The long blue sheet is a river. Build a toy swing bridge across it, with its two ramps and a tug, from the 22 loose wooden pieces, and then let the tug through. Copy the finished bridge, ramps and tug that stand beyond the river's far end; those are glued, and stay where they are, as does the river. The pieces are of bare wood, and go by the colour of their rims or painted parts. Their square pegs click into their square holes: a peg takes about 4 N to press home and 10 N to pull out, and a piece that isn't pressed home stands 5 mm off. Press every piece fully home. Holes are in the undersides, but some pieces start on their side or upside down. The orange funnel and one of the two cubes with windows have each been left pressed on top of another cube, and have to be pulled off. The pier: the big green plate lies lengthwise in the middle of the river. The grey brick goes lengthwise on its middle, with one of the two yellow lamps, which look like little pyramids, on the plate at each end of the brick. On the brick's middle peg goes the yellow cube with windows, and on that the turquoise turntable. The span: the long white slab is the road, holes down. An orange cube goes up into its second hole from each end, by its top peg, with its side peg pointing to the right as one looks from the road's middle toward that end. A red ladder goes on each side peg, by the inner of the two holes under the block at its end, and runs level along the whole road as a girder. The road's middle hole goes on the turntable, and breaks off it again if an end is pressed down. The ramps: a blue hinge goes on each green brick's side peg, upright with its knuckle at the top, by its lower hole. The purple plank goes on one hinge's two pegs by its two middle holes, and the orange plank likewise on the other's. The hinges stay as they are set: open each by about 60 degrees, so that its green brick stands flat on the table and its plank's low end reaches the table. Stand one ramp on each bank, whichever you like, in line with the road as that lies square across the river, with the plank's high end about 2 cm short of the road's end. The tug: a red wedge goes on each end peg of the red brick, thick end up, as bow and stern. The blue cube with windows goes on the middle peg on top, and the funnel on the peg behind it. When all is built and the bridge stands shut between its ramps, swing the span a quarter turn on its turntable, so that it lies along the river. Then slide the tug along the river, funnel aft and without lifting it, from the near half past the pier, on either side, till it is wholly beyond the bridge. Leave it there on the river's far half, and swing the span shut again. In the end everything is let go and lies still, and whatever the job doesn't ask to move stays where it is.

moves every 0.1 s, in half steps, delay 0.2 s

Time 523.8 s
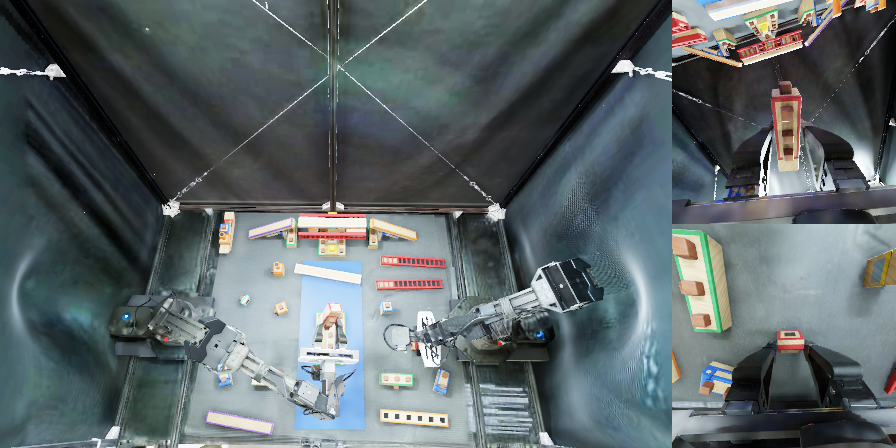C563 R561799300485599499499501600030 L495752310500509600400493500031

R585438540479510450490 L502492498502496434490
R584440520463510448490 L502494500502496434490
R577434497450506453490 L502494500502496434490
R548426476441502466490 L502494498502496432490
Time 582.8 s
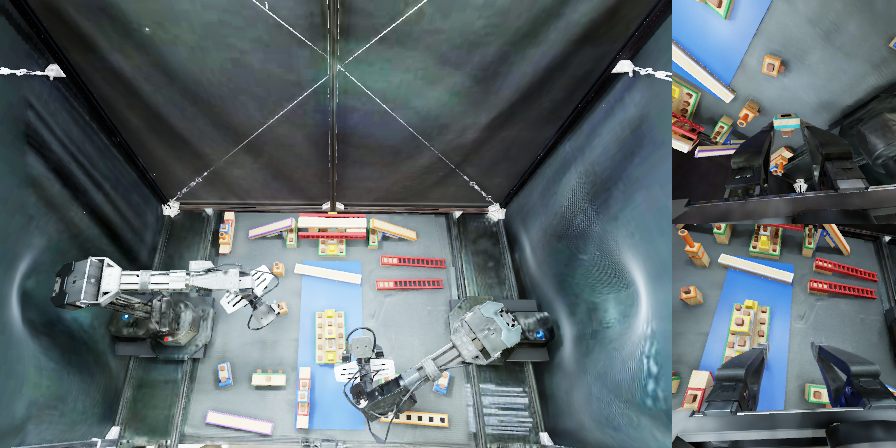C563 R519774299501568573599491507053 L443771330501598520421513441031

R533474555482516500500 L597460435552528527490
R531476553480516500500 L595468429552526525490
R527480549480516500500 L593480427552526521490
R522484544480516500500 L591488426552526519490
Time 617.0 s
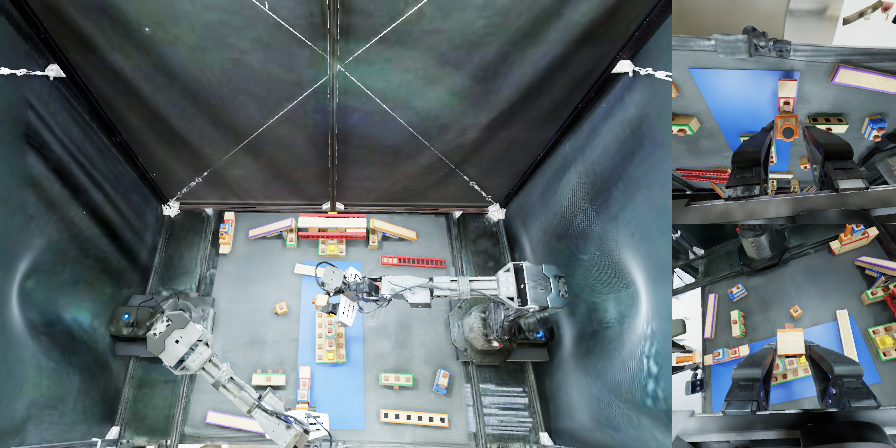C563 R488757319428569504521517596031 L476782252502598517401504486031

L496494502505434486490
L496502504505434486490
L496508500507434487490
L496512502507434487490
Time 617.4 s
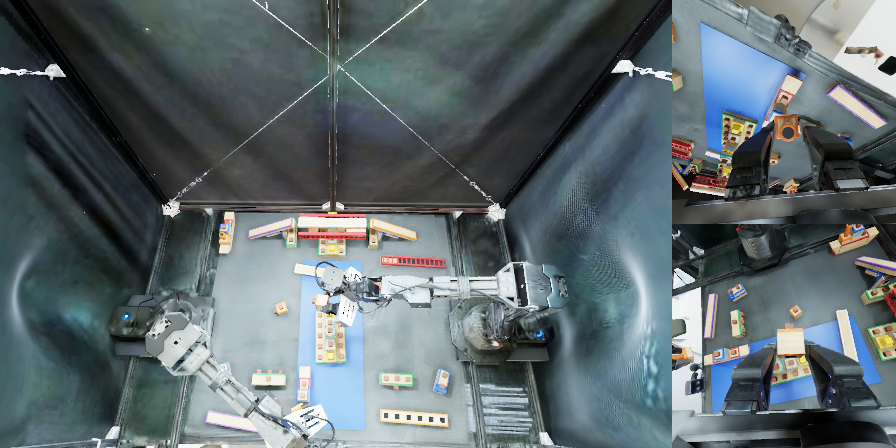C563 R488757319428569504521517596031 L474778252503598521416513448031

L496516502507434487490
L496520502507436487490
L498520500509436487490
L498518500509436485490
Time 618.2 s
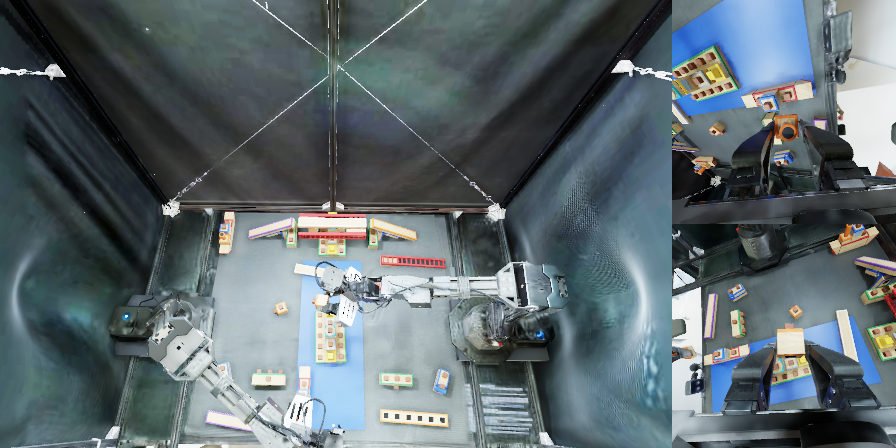C563 R488757319428569504521517596031 L472779251501595530490530405031

L502512500508436481490
L502512500508436479490
L504514500508436479490
L504514500508436477490
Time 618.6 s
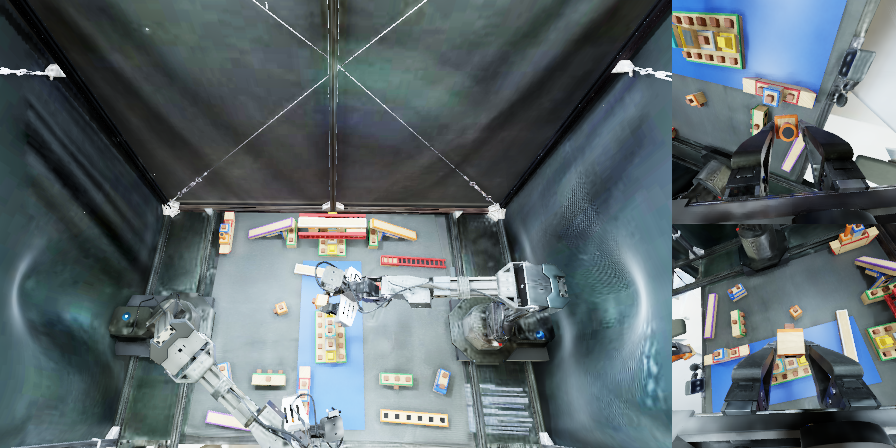C563 R488757319428569504521517596031 L472779251501594533527532409031

L506514499508438477490
L506514501510438477490
L506514501510438477490
L504516502510438475490
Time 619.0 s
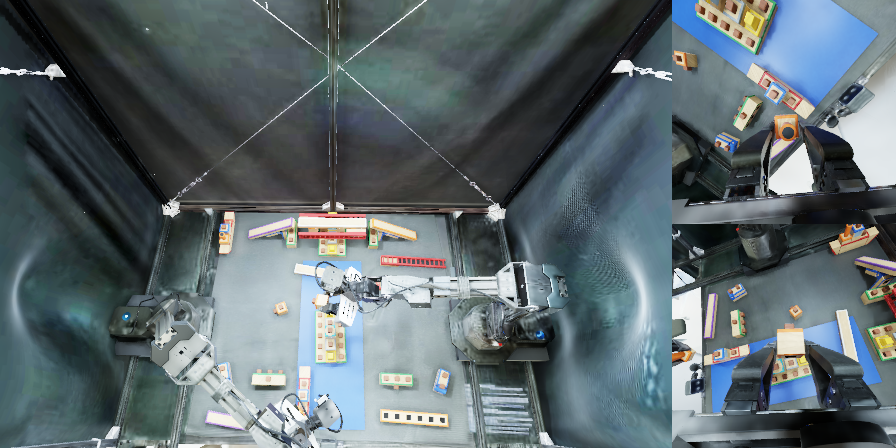C563 R488757319428569504521517596031 L473779250501593537565527429031

L506516503508438475490
L508518503508438475490
L508520505508438475490
L507524509508444475490
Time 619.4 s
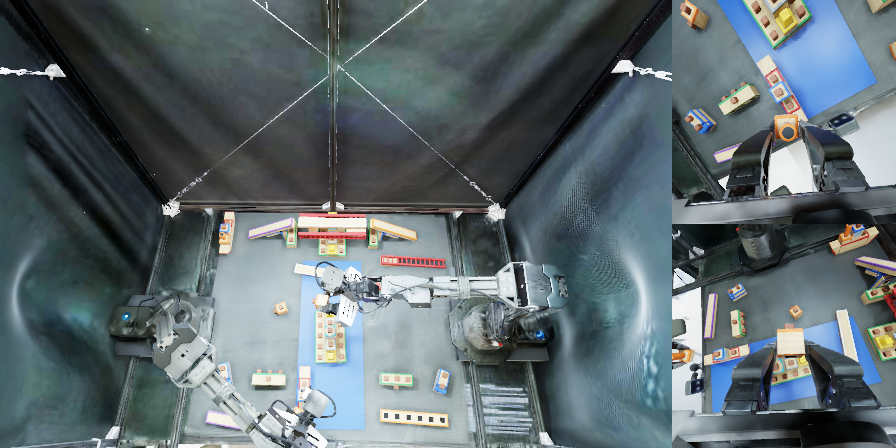C563 R488757319428569504521517596031 L475780249501591540591516461031

L505526509510450477490
L503536510510462483490
L501546514509470489490
L500560516506482497490
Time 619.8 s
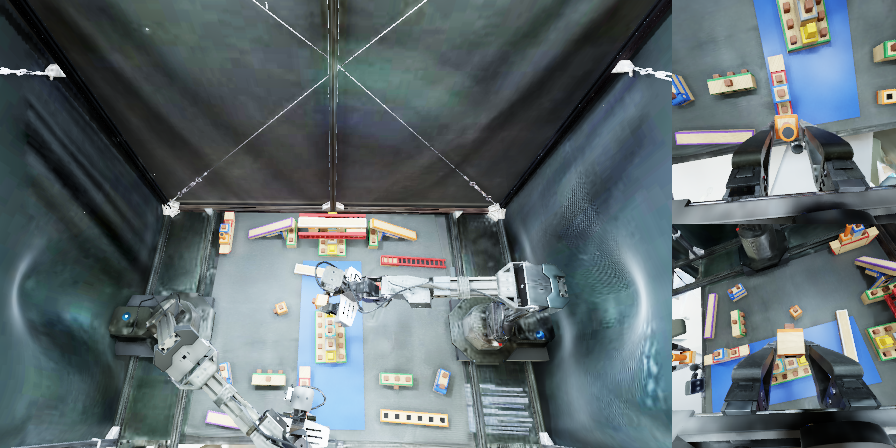C563 R488757319428569504521517596031 L476781250502590543600502492031

L498570520506492501490
L496564520506498503490
L498554520506498505490
L498540518506496505490
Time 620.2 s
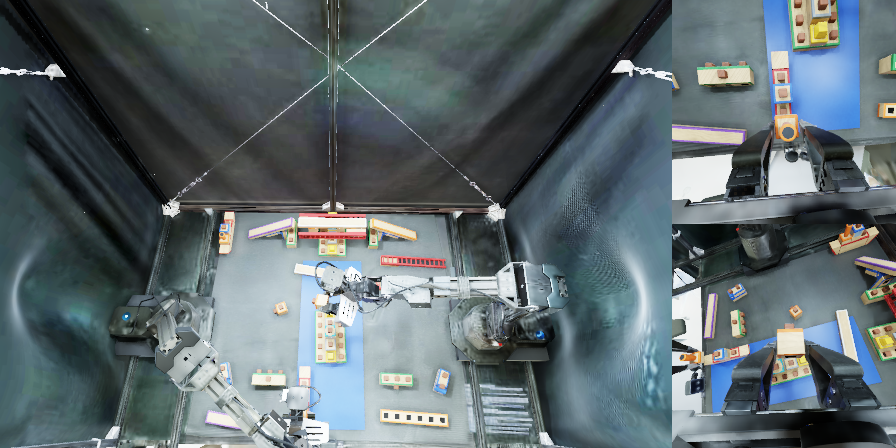C563 R488757319428569504521517596031 L476788250503590543600498497031

L500530520506496505490
L498524518506496503490
L499522514506496503490
L499520514506496503490
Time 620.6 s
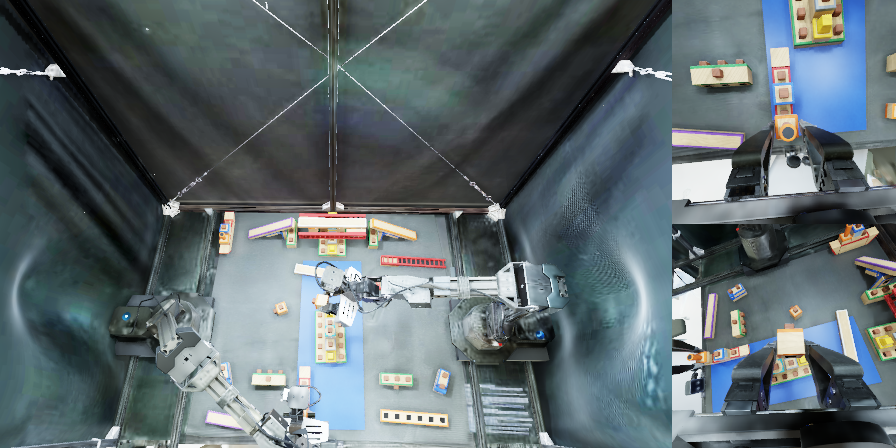C563 R488757319428569504521517596031 L476791251503590543600499497031

L498518516506496505490
L499516514506496503490
L501510510
L500504504
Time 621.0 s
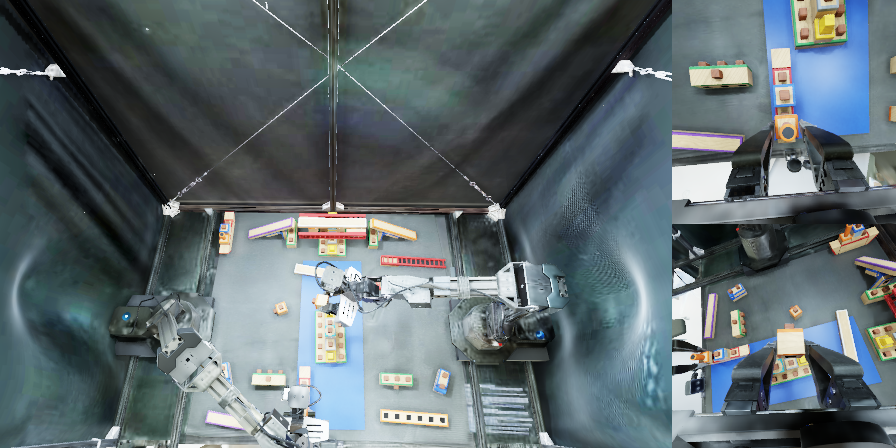C563 R488757319428569504521517596031 L476792252501589545600500498031

hold
hold
hold
hold
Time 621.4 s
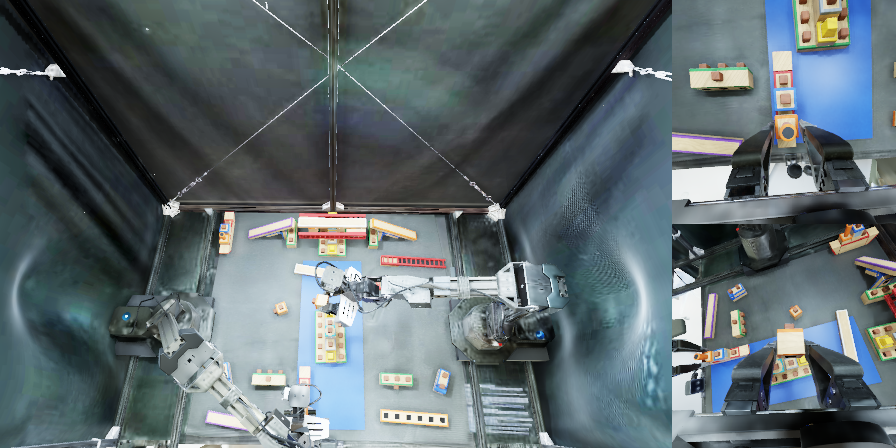C563 R488757319428569504521517596031 L476793253500589547600500499031

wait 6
L502498502
L503498506502502500490
L505500509
L501506506
L499512506502500502490
L499518506504500504490
L497518508504500504490
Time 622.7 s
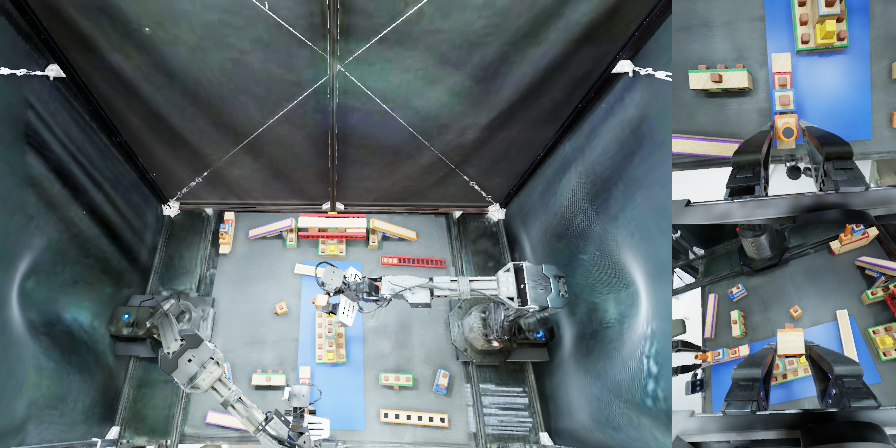C563 R488757319428569504521517596031 L477794253501588547600500499031

L497516506
L497514506502500504490
L497516506
L497514506
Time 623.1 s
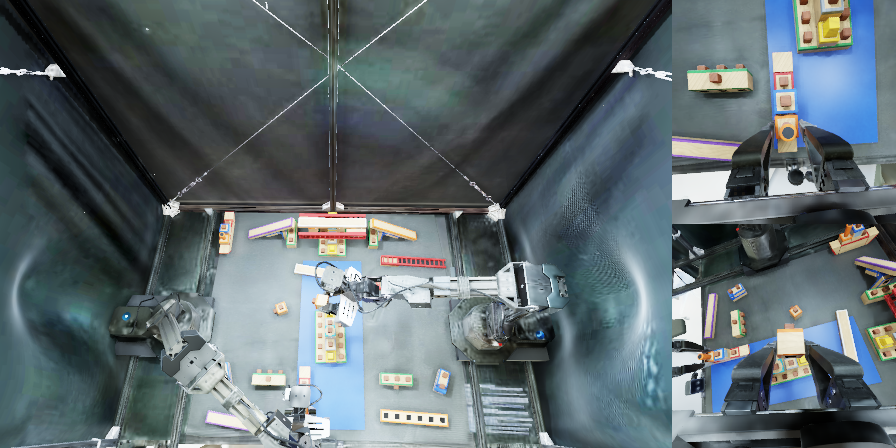C563 R488757319428569504521517596031 L476796254499587549600501499031

L498506502
L496514500
L494522497496500504490
L490528495494500503490
L487534493491498505490
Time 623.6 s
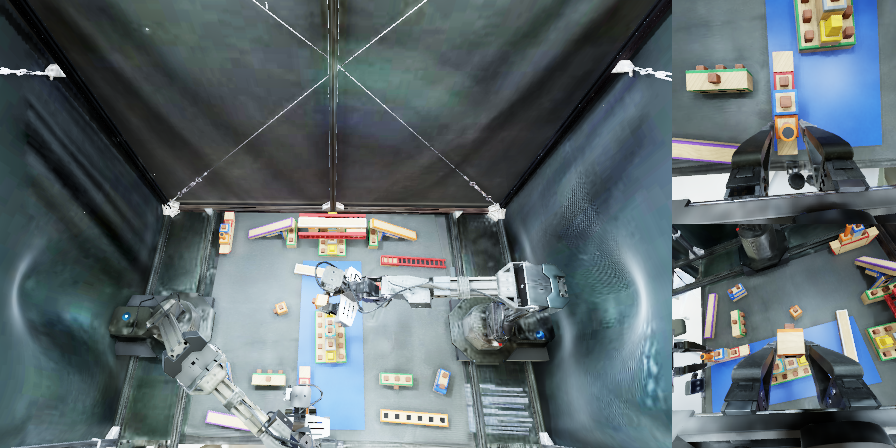C563 R488757319428569504521517596031 L476797254499587549600502499031

L483536490491498505490
L483540488489498505490
L483540488493500507490
L485536489495500508490
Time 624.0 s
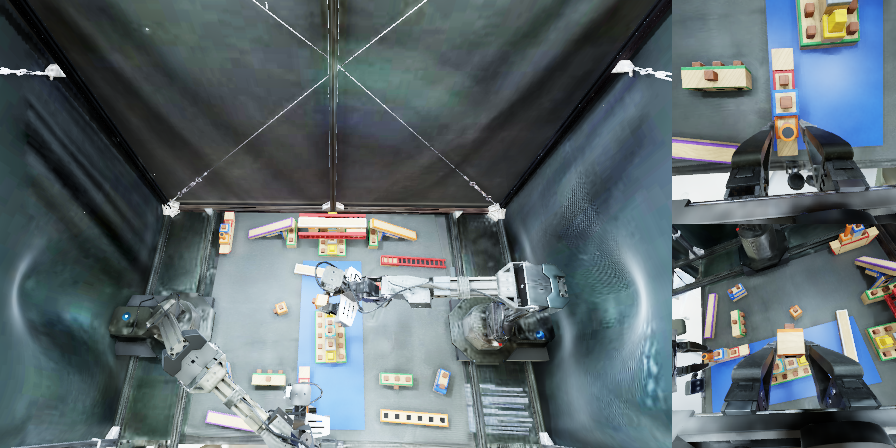C563 R488757319428569504521517596031 L476798254499589545600501500031

L491524493498502504490
L494512495500504502490
L498504498502504500490
L502496500502504498490
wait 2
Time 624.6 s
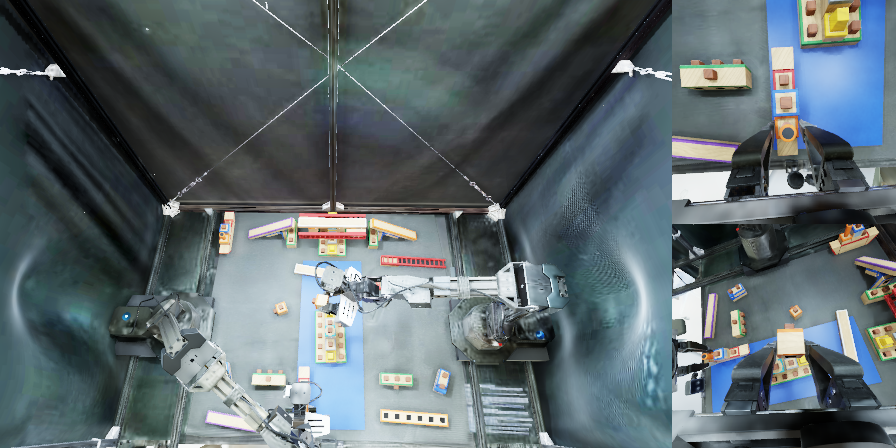C563 R488757319428569504521517596031 L476798254499589545600501500031

hold
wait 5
L500500500500502500523
L498500500500502500523
L498500500500500500520
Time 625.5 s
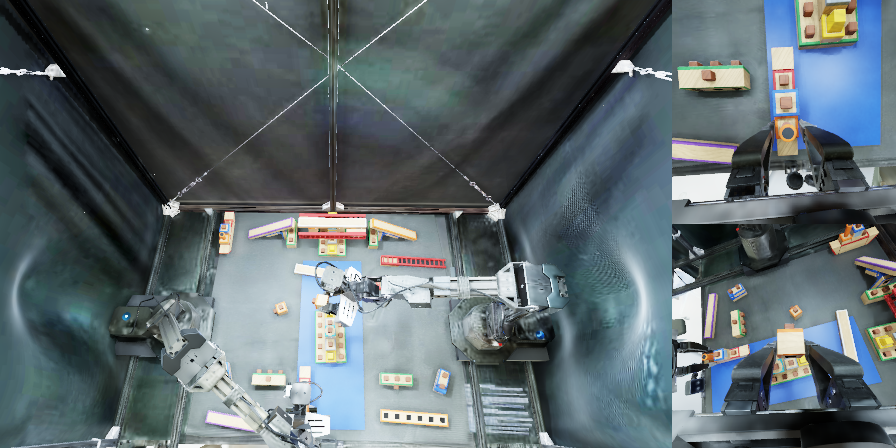C563 R488757319428569504521517596031 L477798254500589546600500500033

hold
hold
hold
hold
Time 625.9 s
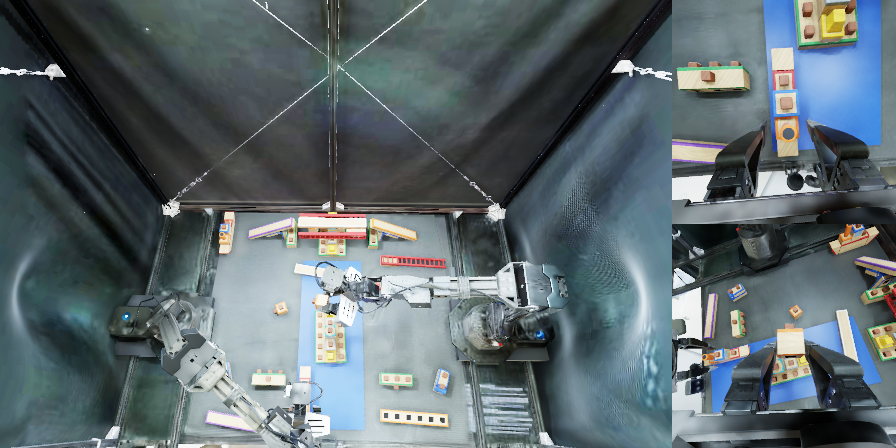C563 R488757319428569504521517596031 L476798254500589546600500499053

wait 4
R508500497 L501484492
R518502496 L504474482
R520498496 L507452473
R516498496 L507438467
R515498493 L515438485501494492500
R513500495 L526442506503488488500
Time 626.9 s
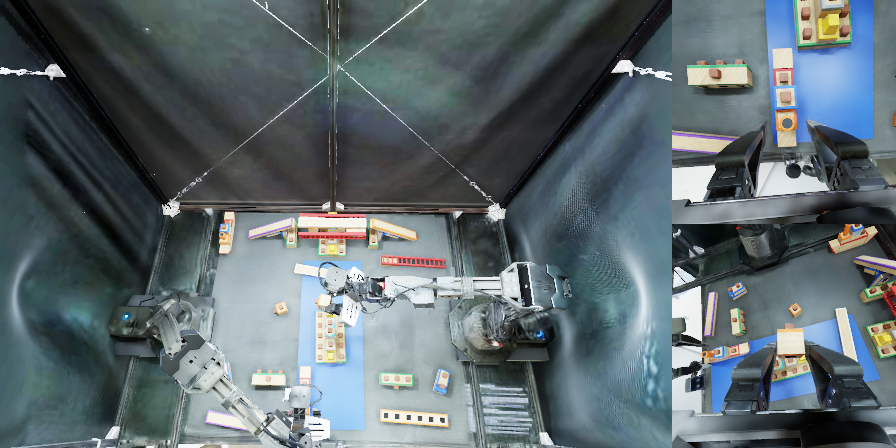C563 R491757319428569504521517596031 L477791251500589546600500500053

R541488488504498500490 L546446547504474476500
R570476481508494499490 L561444580505462468500
R597470471510492497490 L572444609501454468500
R611476468513490495490 L570448627499452470500
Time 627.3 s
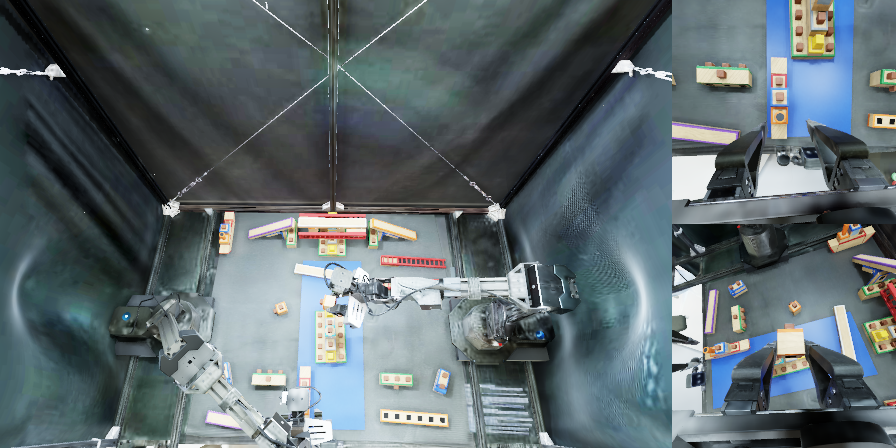C563 R497754317427569504520515597031 L482782254504587548599489511053

R614482467513486495490 L564458633492450475500
R612492464513482495490 L560466634488450481500
R604504460513478495490 L555478636479450486500
R597512455513474493490 L554486634473450487500
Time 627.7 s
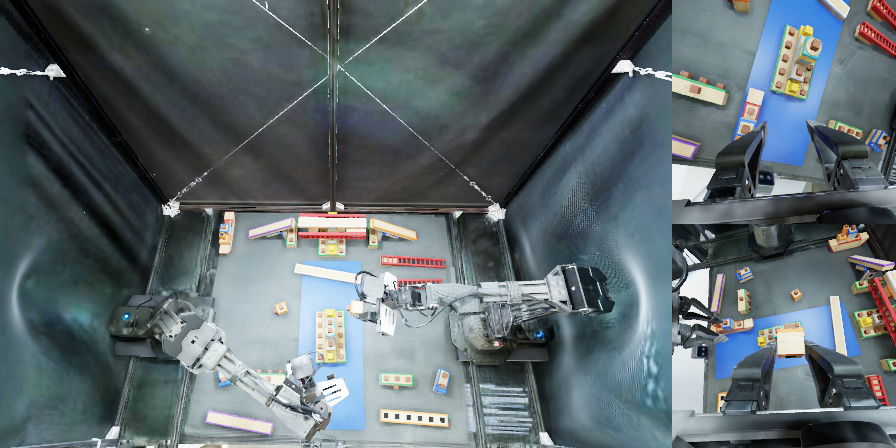C563 R516748311427569504512508599031 L493775275504588547589476539053

R581518451511470493490 L558494630467450487500
R569524450509468493490 L562500626463450486500
R549526452505472492490 L571506621460452480500
R533526453501476492490 L575520616460452478500
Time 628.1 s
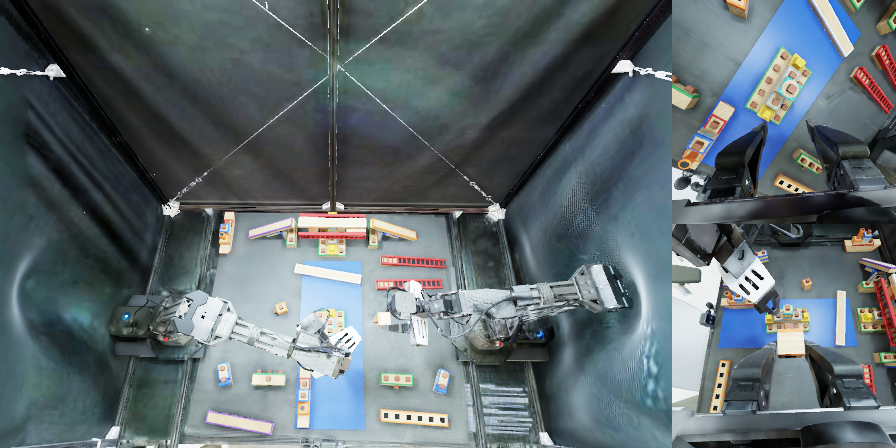C563 R531747303427569496495501600031 L502774298498595530571481568053

R508526459497482490490 L584532610462454474500
R491528463495488487490 L588538607467454471500
R466534473494498483490 L593542601471452467500
R446530479492504483490 L595546599475452465500
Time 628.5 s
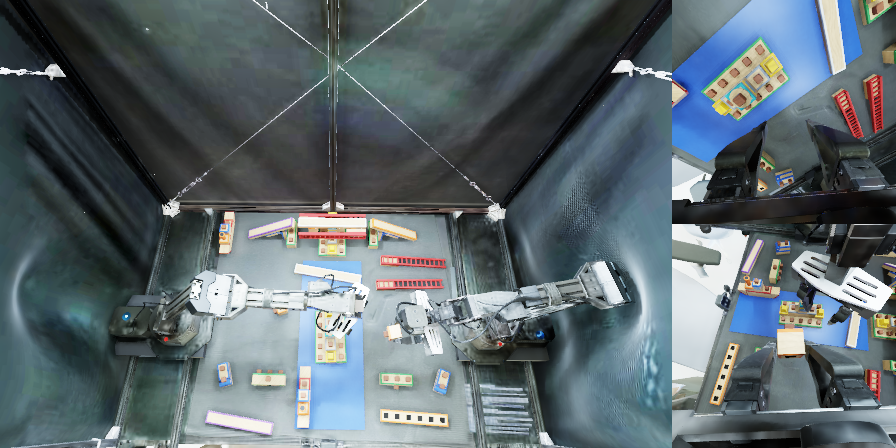C563 R534750296431571487483502599031 L515777318507599509547489588053

R427530489490512483490 L594546593479454464500
R416534498490518483490 L590548591483454466500
R419536504491520485490 L579542578485460468500
R425536511493520487490 L568538569489466473500
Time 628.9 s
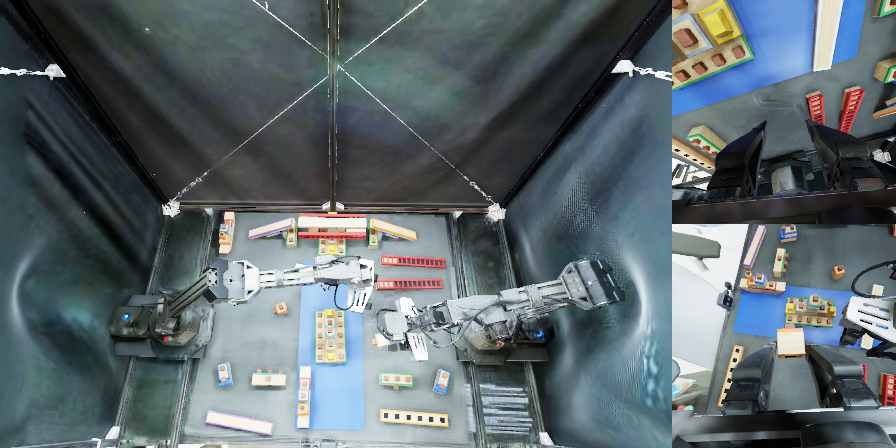C563 R524756293437577486488508599031 L530785334525597501518494598053

R436532514495518489490 L557536558492472477500
R444528515495516491490 L552538549492478481500
R463520511497512494490 L539532536495484487500
R473510509498508498490 L528526527497490492500
